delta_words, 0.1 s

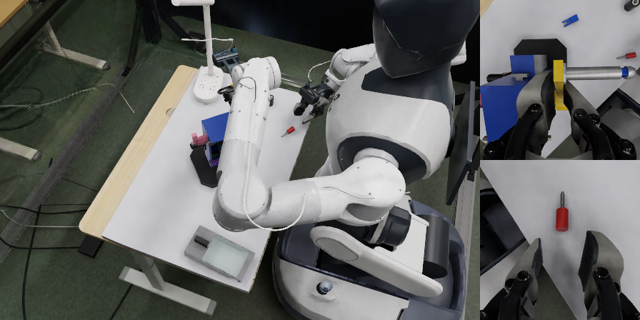R 221 1192 945, -62 64 -44, -58 0 82, 39. L -13 928 811, -21 85 49, 92 1 39, 7. Camera 1244, 0 84 54, 100 0 0

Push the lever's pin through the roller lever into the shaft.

R left 12 down 12 near 8 tipaway 0 close 8 L right 0 tipaway 0 close 7
